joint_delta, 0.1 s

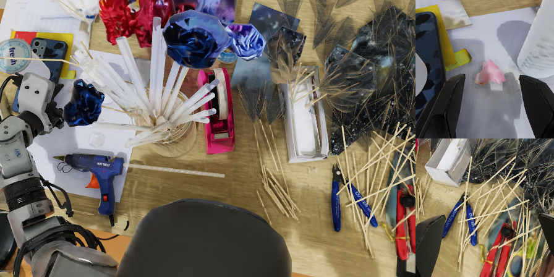R joints 22 -52 -62 -11 30 34 83, 179 -333 185, 67 45 -58, 54 -84 -3, 82. L joints -14 38 37 17 -2 26 -58, 284 351 29, 79 -21 -57, -24 -97 2, 50. Camera 108 21 708, 21 5 -98, 23 -97 0

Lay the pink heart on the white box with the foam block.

L479500479541512477508495
